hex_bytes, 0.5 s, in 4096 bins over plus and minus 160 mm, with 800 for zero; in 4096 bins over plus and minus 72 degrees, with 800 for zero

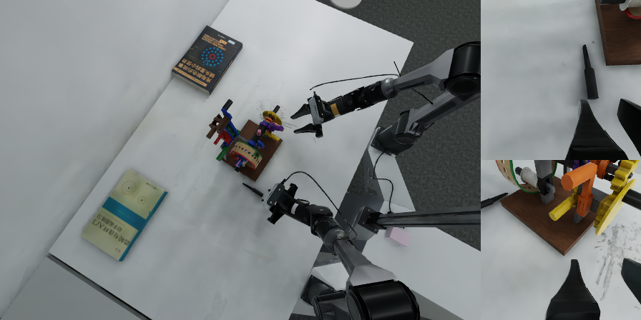R 196 809 348, -79 61 -11, -14 0 99, 49. L 95 838 92, -55 76 36, 58 3 81, 36. Camera 876, 0 97 26, 100 0 0

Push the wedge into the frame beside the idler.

7FB7FE7FF80080080076D8048138DD8067FB8189EB
